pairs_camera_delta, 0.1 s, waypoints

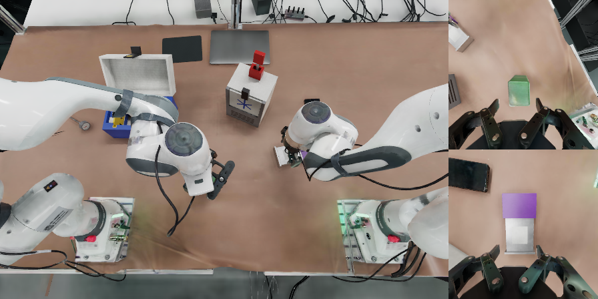R 253 12 908, 3 32 95, 20 93 -31, 85. L -74 90 757, 2 31 95, -51 82 -26, 84. Camera 933, -2 -31 -95

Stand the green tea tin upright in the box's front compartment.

R: position x=-3 y=-1 z=-1 rotation rx=-0.1 ry=+0.0 rz=-0.3 grip=-1 | L: position x=-1 y=+0 z=+0 rotation rx=+0.3 ry=+0.0 rz=+0.2 grip=+1
